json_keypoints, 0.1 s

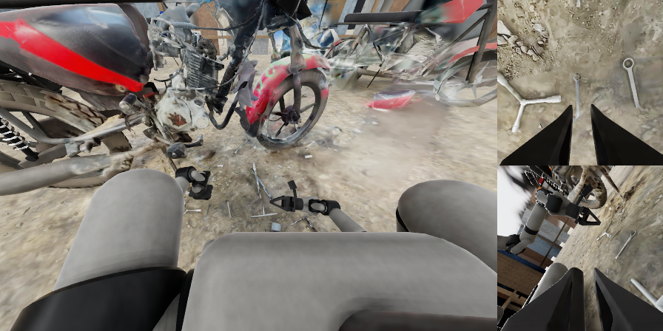R 400 -51 155, 6 100 5, 57 1 -82, 25. L 453 286 108, 17 -2 -98, -7 -100 1, 21. Base. Camera 63 60 748, 70 0 -72, 0 -100 0
{"right": {"points": [392.6, -170.8, 149.2, 386.9, -51.4, 173.5, 412.2, -51.0, 136.7]}, "left": {"points": [431.7, 288.3, 226.4, 451.1, 265.5, 108.4, 454.1, 306.4, 108.1]}, "base": [0.0, 0.0, 0.000]}

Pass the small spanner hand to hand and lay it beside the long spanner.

{"done": true}
